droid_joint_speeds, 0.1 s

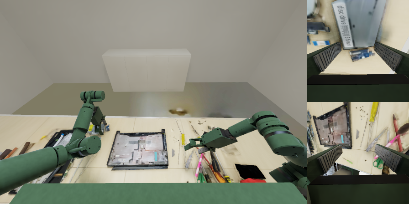R joints 139 -64 43 126 69 -99 -100, 359 -199 151, 9 45 -89, 0 -89 -45, 84. L joints -135 -109 74 -62 26 103 -89, 593 410 6, 1 0 -100, 100 6 1, 84. Torso joints 265. Base. Camera 111 2 724, 75 1 -66, 0 -100 -1

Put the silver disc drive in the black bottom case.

[0.00, 0.00, 0.00, 0.00, 0.00, 0.00, 0.00, 0.00, -0.01, 0.00, -0.01, 0.01, 0.00, 0.00, -0.06, 0.23, 0.000, 0.000, 0.000, 0.00]
